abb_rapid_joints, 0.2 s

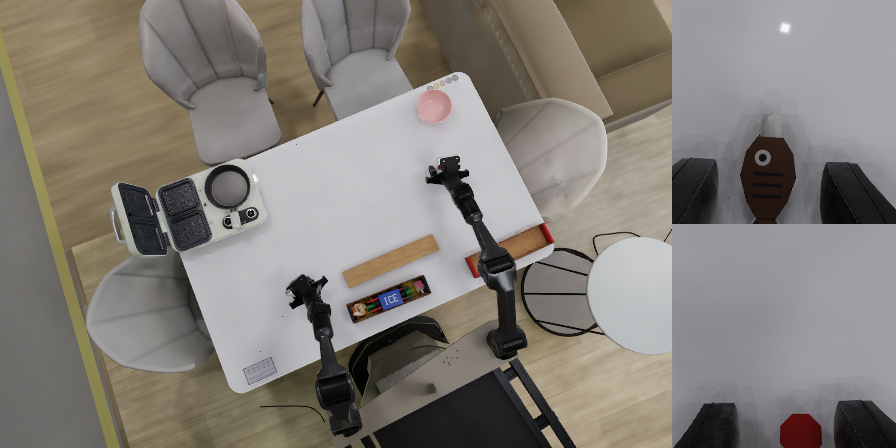R joints -6 143 -122 -9 30 14, 636 -382 16, 65 -15 -75, -23 -97 0, 36. L joints -11 115 -67 32 18 -53, 452 251 15, 52 11 -85, 22 -97 1, 37. Camera 401 135 1497, 13 -5 -99, -42 -91 -1
T_ROB_R: MoveAbsJ [-6.5,142.7,-121.8,-9.2,30.1,13.8], vmax, fine, tool0;
T_ROB_R: g_MoveTo 36.0;
T_ROB_L: MoveAbsJ [-10.6,114.9,-66.9,32.3,18.3,-52.7], vmax, fine, tool0;
T_ROB_L: g_MoveTo 37.1;

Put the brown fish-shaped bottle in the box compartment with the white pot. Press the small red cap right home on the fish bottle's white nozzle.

T_ROB_R: MoveAbsJ [-7.1,142.7,-121.4,-9.0,29.6,14.2], vmax, fine, tool0;
T_ROB_R: g_MoveTo 35.6;
T_ROB_L: MoveAbsJ [-10.6,115.0,-67.0,32.3,18.2,-52.7], vmax, fine, tool0;
T_ROB_L: g_MoveTo 30.2;
